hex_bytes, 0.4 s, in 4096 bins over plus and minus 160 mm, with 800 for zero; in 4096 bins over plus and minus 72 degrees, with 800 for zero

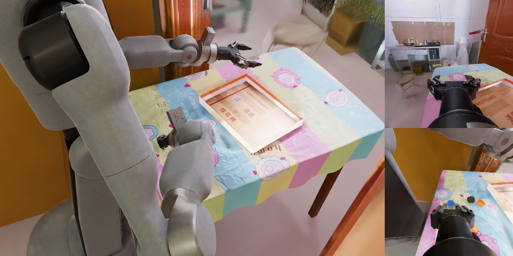R -98 879 754, -34 71 62, 87 0 49, 28. L 244 794 1094, 93 27 25, 26 0 -97, 102. Camera 896, 0 74 67, 100 0 0

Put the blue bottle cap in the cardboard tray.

8538037A07FE8027FCD5A800800800800800800000
